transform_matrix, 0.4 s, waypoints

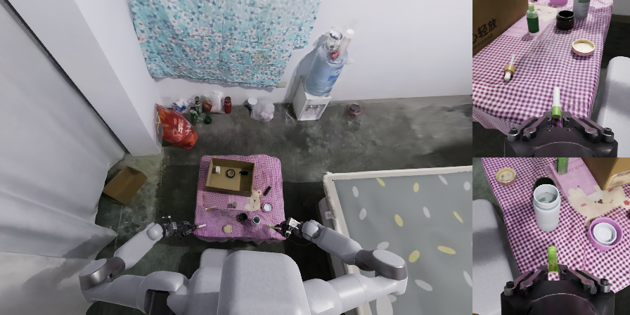R 335 -218 67, 16 47 -87, 94 -35 -2, 14. L 314 251 15, 27 -66 -71, -93 -38 0, 13. Camera 78 26 1446, 46 1 -89, 7 -100 2
right matrix: 0.308 0.938 0.157 0.335 0.813 -0.345 0.469 -0.218 0.495 -0.017 -0.869 0.067; gripper: 0.014
left matrix: 0.266 -0.926 0.267 0.314 -0.654 -0.377 -0.656 0.251 0.708 -0.001 -0.706 0.015; gripper: 0.013

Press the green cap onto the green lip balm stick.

right matrix: 0.248 0.968 -0.037 0.342 0.848 -0.199 0.491 -0.170 0.468 -0.154 -0.870 0.143; gripper: 0.000
left matrix: -0.009 -0.941 0.338 0.324 -0.693 -0.237 -0.681 0.187 0.721 -0.240 -0.650 0.085; gripper: 0.000
